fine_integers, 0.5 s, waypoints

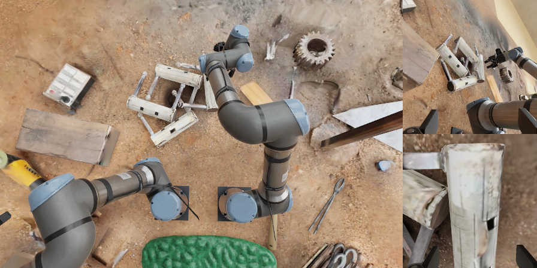R 623 -50 86, -29 30 -91, 8 -94 -34, 87. L -14 602 478, 69 -56 -47, 4 -61 79, 88. Camera 80 3 1257, 21 1 -98, 2 -100 -1
62332,-4980,8592,-27801,-1878,3873,8700,-1421,60171,47755,21146,4598,8166,8760

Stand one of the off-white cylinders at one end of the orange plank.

60231,-2778,2235,-27785,-1894,3922,8702,-1433,60186,47758,21142,4586,8177,8760
